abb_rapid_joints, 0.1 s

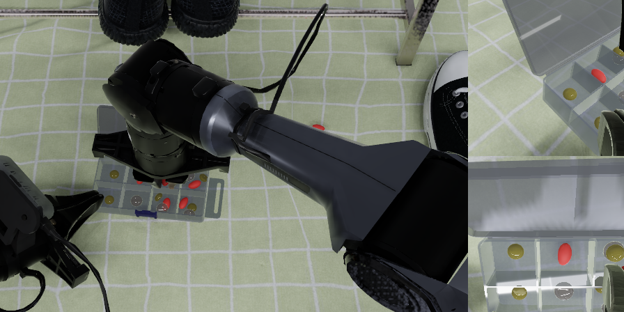R joints 50 131 -105 -1 66 58, 302 59 33, 2 2 -100, -12 -99 -3, 9. L joints -6 112 -10 40 -70 5, 270 144 31, 61 -65 -45, -72 -69 1, 0. Camera 12 -1 714, 42 -3 -91, -1 -100 2
T_ROB_R: MoveAbsJ [50.1,131.1,-105.4,-1.3,65.6,58.3], vmax, fine, tool0;
T_ROB_R: g_MoveTo 9.0;
T_ROB_L: MoveAbsJ [-6.2,112.0,-10.4,39.6,-70.0,4.6], vmax, fine, tool0;
T_ROB_L: g_MoveTo 0.0;

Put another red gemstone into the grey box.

T_ROB_R: MoveAbsJ [50.0,130.3,-104.6,-1.3,64.8,58.2], vmax, fine, tool0;
T_ROB_R: g_MoveTo 0.0;
T_ROB_L: MoveAbsJ [-6.6,113.0,-10.8,38.4,-69.4,4.9], vmax, fine, tool0;
